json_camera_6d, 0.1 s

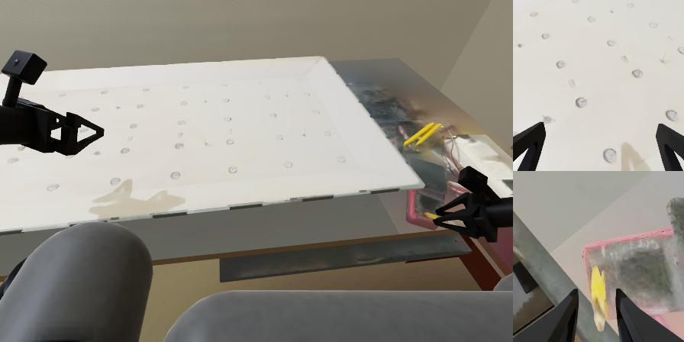R 425 106 584, -56 23 80, 58 -58 57, 30. L -335 -84 480, 31 -15 94, 92 28 -26, 89. Base. Camera 544, 0 -70 -72
{"right": {"position": [0.425, 0.106, 0.584], "rotation": [-0.594, -0.781, -0.191, 0.579, -0.580, 0.573], "gripper": 0.030}, "left": {"position": [-0.335, -0.084, 0.480], "rotation": [0.221, -0.950, -0.222, 0.924, 0.277, -0.264], "gripper": 0.089}, "base": [0.000, 0.000, 0.000]}

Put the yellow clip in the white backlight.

{"right": {"position": [0.424, 0.105, 0.586], "rotation": [-0.596, -0.780, -0.192, 0.582, -0.584, 0.566], "gripper": 0.000}, "left": {"position": [-0.335, -0.084, 0.480], "rotation": [0.221, -0.950, -0.222, 0.924, 0.277, -0.264], "gripper": 0.089}, "base": [0.000, 0.000, 0.000]}
